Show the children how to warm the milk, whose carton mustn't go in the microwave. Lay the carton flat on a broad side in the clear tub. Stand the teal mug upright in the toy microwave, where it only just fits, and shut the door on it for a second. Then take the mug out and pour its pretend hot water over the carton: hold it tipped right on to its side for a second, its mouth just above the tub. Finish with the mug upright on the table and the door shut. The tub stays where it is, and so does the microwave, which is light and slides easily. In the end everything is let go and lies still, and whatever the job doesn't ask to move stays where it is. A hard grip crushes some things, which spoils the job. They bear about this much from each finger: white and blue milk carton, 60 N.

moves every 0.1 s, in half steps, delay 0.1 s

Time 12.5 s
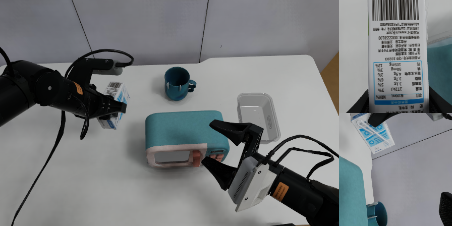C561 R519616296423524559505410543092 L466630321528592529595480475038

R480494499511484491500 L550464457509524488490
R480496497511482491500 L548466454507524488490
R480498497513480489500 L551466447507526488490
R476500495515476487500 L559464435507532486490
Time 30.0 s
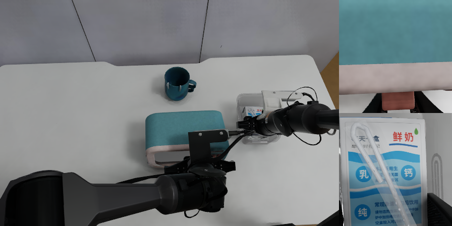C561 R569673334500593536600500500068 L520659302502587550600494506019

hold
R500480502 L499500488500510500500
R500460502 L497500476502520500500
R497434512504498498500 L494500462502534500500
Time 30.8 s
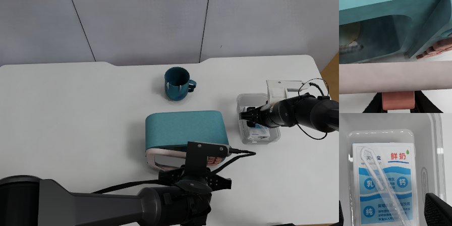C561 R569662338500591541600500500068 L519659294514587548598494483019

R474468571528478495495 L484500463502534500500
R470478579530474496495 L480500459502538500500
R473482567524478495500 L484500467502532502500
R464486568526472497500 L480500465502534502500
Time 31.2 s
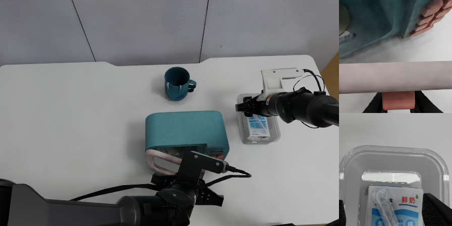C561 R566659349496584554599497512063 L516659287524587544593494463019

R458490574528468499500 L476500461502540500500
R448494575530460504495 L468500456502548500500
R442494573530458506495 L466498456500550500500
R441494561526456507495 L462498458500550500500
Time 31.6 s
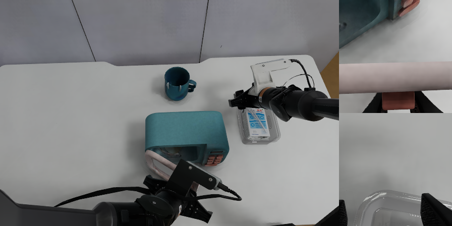C561 R558660359484576563595495530059 L511659281532587538582495442019

R443494553526456509500 L460498462502550500500
R444492543521456511495 L458498466502548500500
R444490535521456511500 L456498470502548500500
R445486527519456513495 L457498474502546498500
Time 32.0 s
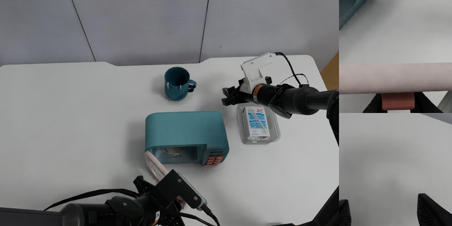C561 R550662365466568565587497549054 L504659275540587529566495425019

R447482521517456513500 L459496476500544498500
R451480515515456513500 L463496480500540498500
R467482510512470509500 L473496485500532498500
R470482506512468509500 L475498487500528496500
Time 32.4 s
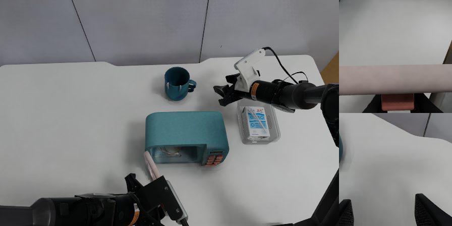C561 R541661368444559558572500570051 L496659272545588518544495410019

R482484507508480506500 L480496491500522496500
R476482505508474508495 L480496493502522496500
R470480500510466509495 L480496493502520496500
R466480498509462511495 L476496495502522496500
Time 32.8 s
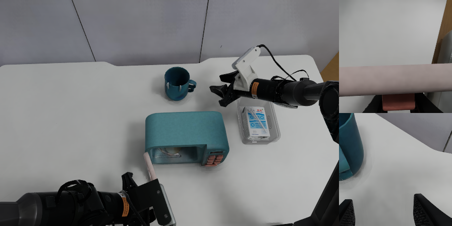C561 R538660367434554552563501578048 L493659270547588512534494406019

R468482496510464509500 L476496495502522498500
R474484495508470508500 L478496495500522498500
R482486499506480504500 L484496495500514498500
R486488501506484502500 L484496497502514498500
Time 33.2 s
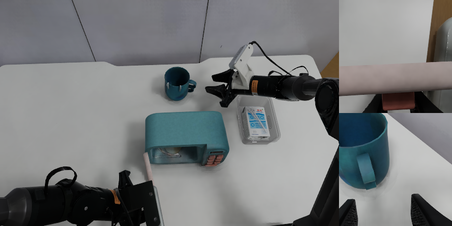C561 R533658366422549540547503588044 L490659269549587506523494403019

R486490501506486502500 L484496497502514498500
R484492501506486502500 L482496499502514498500
R482492501506486504500 L484496499502514498500
R484492503506488502500 L486496499502512498500
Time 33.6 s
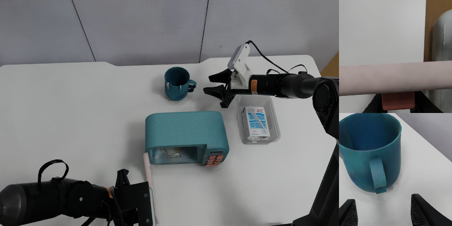C561 R530658364418546533539503592044 L487659269549587502514494401019

R488492503506492500500 L492496500500506498500
R492492506506496500500 L496496502
R496492508 L498496502
R496492508 L498496500
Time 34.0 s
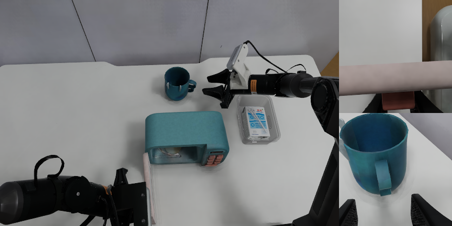C561 R530658364417546531537504593044 L486659269549587500511494401019

R496490508 L500496500
R496490508 L500496500
R498492508
R498494506
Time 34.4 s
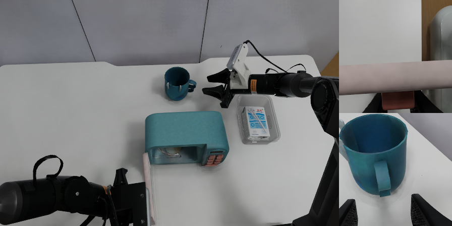C561 R530658365417545531536503593044 L485659269550587500511494401019

R498496504
R498498502
hold
hold
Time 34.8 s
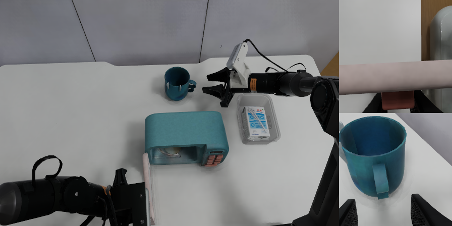C561 R530657365416545531536502593044 L485659269550587500511494401019

hold
R488504503500498498493
R476508507500494498493
R465516510498492496491
R466522508498492496494
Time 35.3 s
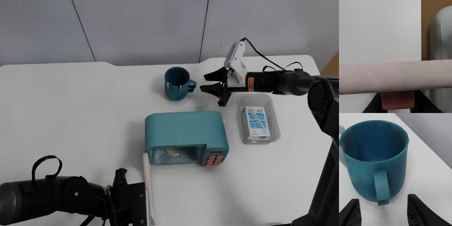C561 R526657366416545530533500594035 L485658269550587500511494401019

R472524507496494496500
R486518503496496496500
R492518504496498494500
R494518504498498494500
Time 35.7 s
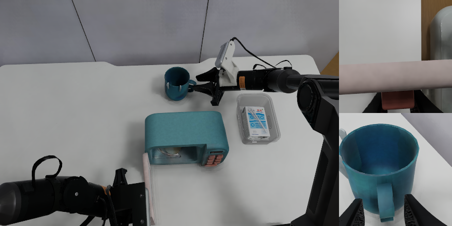C561 R522659367415545526529500596033 L485658269550587500511494401019

R492520504498498494500
R492520502
R494520502498498496500
R494520504498498496500
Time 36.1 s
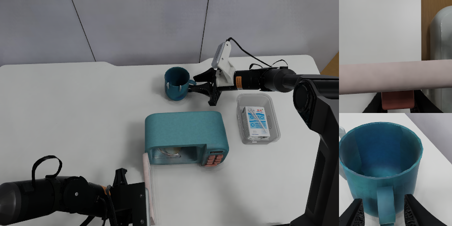C561 R520661367415546525528500596033 L485658269550587500511494401019

R494520504
R498514502
R500512500
R504510502
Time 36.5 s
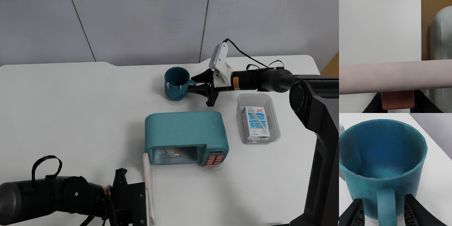C561 R518662368415546524527500596033 L485658269550587500511494401019

R504508500
R504508500
R504508500
R504508500
R502506500
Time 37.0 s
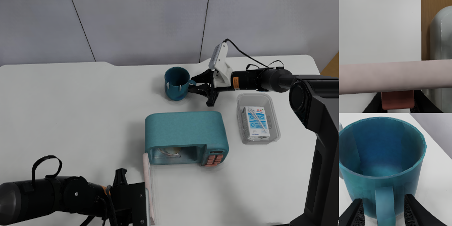C561 R519663368415547524527500596033 L485658269550587500511494401019

hold
hold
hold
hold
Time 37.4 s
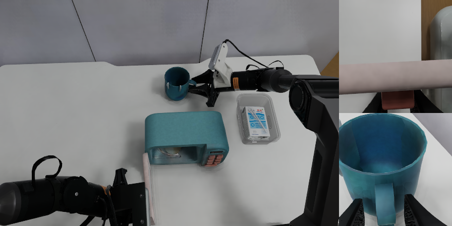C561 R519664368415548524527500596033 L485658269550587500511494401019

hold
R500498500500498500467
R500498500500498500467
R500498500500498500482
R500498498500500500487
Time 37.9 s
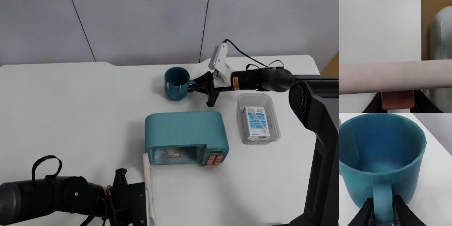C561 R519664368416548524527500596013 L485658269550587500511494401019

R500498498500500500487
R500500498500500500487
R486476497498506502490
R474452497496514502490
R454414496504522500490
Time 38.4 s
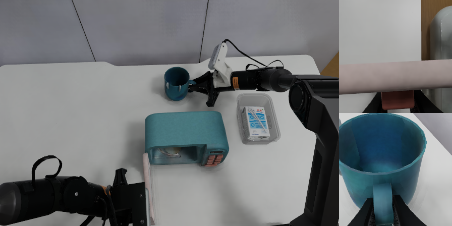C561 R518662367416549524529501596013 L485658269550587500511494401019

R440382499512526501490
R441382483508532502490
R446394463498538506490
R461420444490538505490
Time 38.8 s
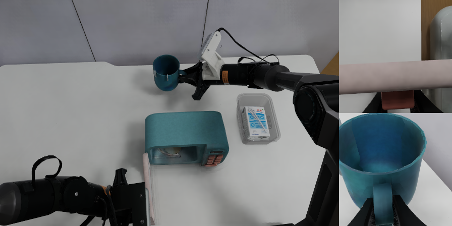C561 R508645364422549539543497590013 L485658269550587500511494401019

R471440436488536505490
R481450441488532505490
R480440431496528506490
R474424419504526504490
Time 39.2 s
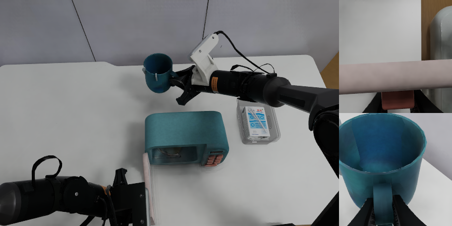C561 R503637353429551549558503582013 L485658269550587500511494401019

R473414406510520501490
R475412401514516499490
R489428407508510500490
R498446414504506500490
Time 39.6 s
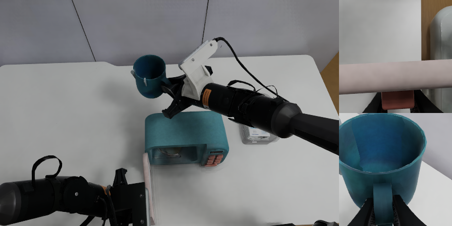C561 R497623337433547558565498576013 L485658269550587500511494401019

R504456420
R514466419498502500490
R520472417494500502490
R524476417494500502490
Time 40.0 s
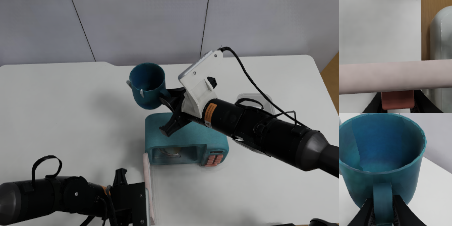C561 R499617323434548558566499575013 L485658269550587500511494401019

R532482418494496502490
R538488418496496502490
R542492420496494502490
R529494447496496502490
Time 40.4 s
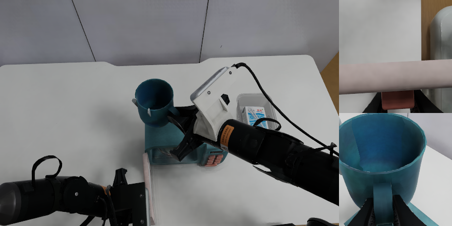C561 R504615310433549556564500577013 L485658269550587500511494401019

R531500450498492502490
R537506440502488500490
R544510428502484500490
R531508450502488500490
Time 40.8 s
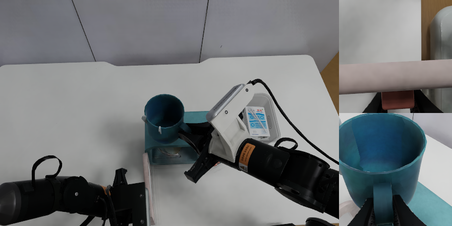C561 R509615301431549553562501579013 L485658269550587500511494401019

R527518451502486500490
R529528445504484502490
R531534440506482500490
R522536453504486502490
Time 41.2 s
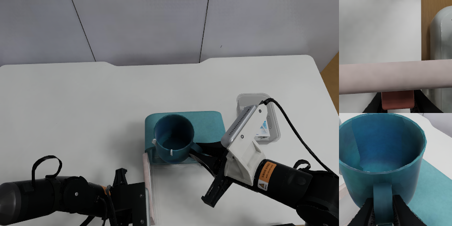C561 R515620291427549548555499584013 L485658269550587500511494401019

R512534467502490504490
R501528482500496506490
R496520492500500508490
R492510500501504510490
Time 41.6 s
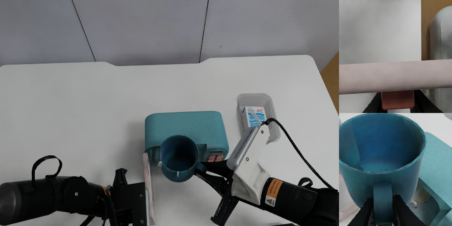C561 R516626286426550544551500586013 L485658269550587500511494401019

R490506501503506512490
R488504501503508510490
R490504503503506510490
R494500504506510506490
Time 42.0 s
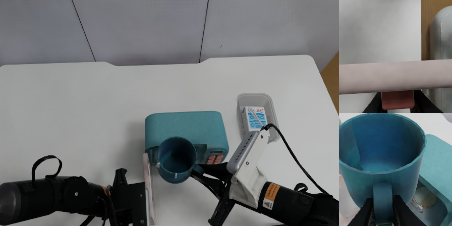C561 R514627285423545545552504585013 L485658269550587500511494401019

R500500500506512504490
R506502498508516500490
R518514497504518494490
R530528500501522490490
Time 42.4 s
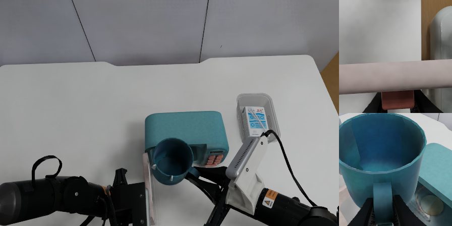C561 R513626283422540549555504584013 L485658269550587500511494401019

R532538500497522488490
R532542496493522488490
R528546497491526489490
R524548499490530491490
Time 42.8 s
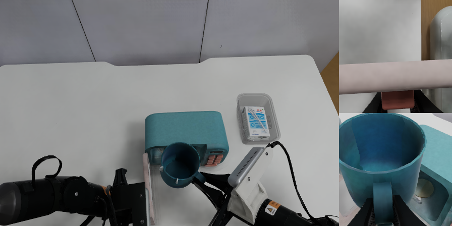C561 R517632282431547555564504577013 L485658269550587500511494401019

R510546501494534498490
R500544500496536500490
R488546495500532502490
R480548491502528502490
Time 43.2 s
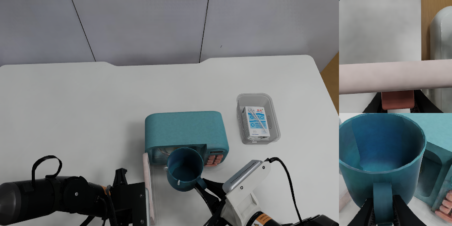C561 R518640281443551564576503565013 L485658269550587500511494401019

R480546491504524502490
R482542493506518502490
R486534497506514500490
R488524499506510500490
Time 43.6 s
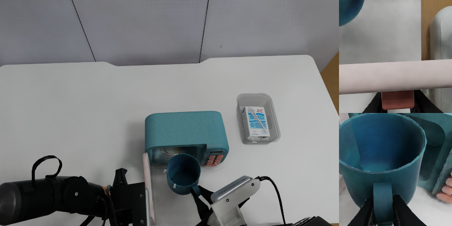C561 R516651280455552573585500553013 L485658269550587500511494401019

R492518502506508502490
R494514506506508504490
R496512508506508504490
R496510508506508504490
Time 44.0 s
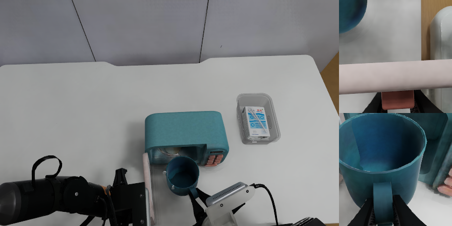C561 R515654280458551575587499549013 L485658269550587500511494401019

R498510508506508504490
R497508510506508504490
R497504510506506504490
R498498508506504502490
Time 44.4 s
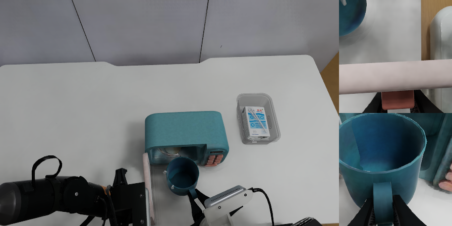C561 R515657280461550578589500545013 L485658269550587500511494401019

R498496508
R500494506
R500494506
R500494506
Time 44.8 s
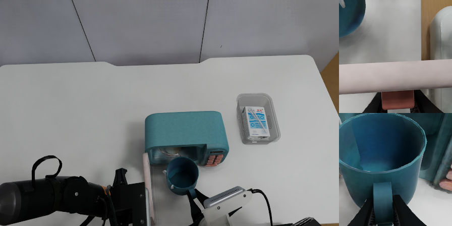C561 R515657280461549578589500545013 L485658269550587500511494401019

R500494506
R500496504
hold
hold
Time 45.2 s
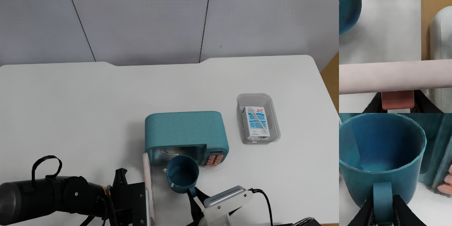C561 R515656281461547579590499544013 L485658269550587500511494401019

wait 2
R493500516500502500490
R488500531500504500490
R481500549500506502490
R477500559500506502490
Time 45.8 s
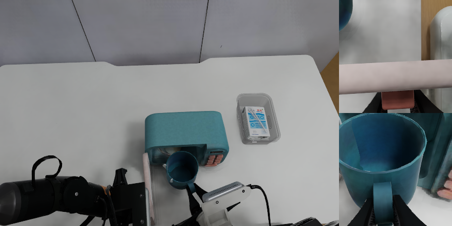C561 R514657286464547580591500541013 L485658269550587500511494401019

R477498561502504500490
R479498561502502498490
R481500557
R483500551500500498490
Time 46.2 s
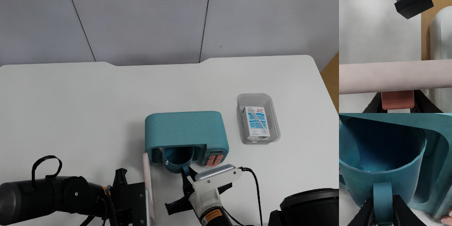C561 R511656295466546582593501538013 L485658269550587500511494401019

R486502535
R487504527
R489506523
R491506522498500498490
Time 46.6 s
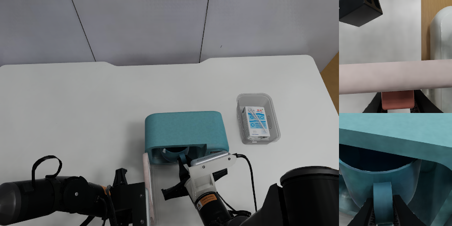C561 R509656303467546582593500537013 L485658269550587500511494401019

R491506514
R493506510
R493506512
R493506514
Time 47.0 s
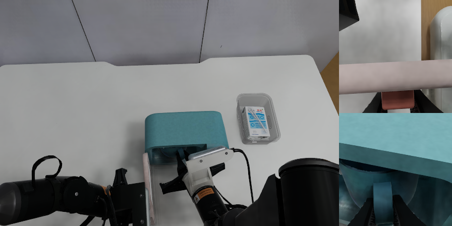C561 R509656306468546583593500536013 L485658269550587500511494401019

R493506510
R494508504
R496512500
R496512498
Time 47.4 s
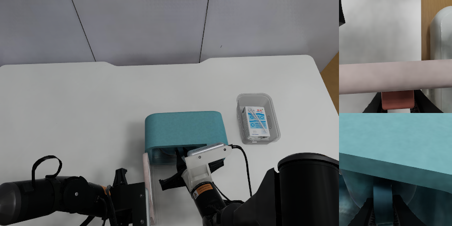C561 R508657307468546583593499537013 L485658269550587500511494401019

R496508498
R496502498
hold
hold
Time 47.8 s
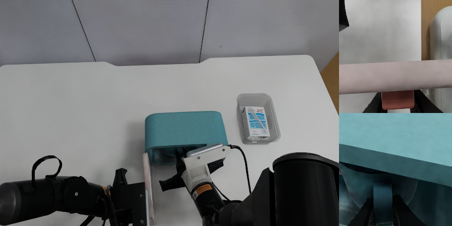C561 R508658307467547582593499537013 L485658269550587500511494401019

hold
hold
hold
hold
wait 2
